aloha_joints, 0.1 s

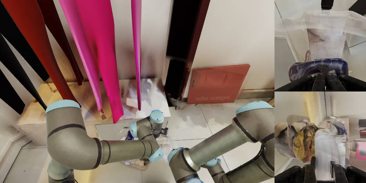R joints 11 -50 152 -127 -56 -74, 286 -276 -69, 41 85 -33, 15 30 94, 29. L joints 23 -67 109 -132 -90 -136, 339 -162 28, 0 0 -100, -94 35 0, 0. Camera -94 -54 987, 69 -1 -72, -5 -100 -3
[0.396, -1.162, 1.896, -2.309, -1.565, -2.382, 0.00, 0.194, -0.876, 2.652, -2.214, -0.972, -1.300, 0.33]

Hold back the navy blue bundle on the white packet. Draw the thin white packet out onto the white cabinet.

[0.391, -1.171, 1.887, -2.295, -1.564, -2.387, 0.00, 0.167, -1.093, 2.688, -2.176, -1.032, -1.236, 0.01]
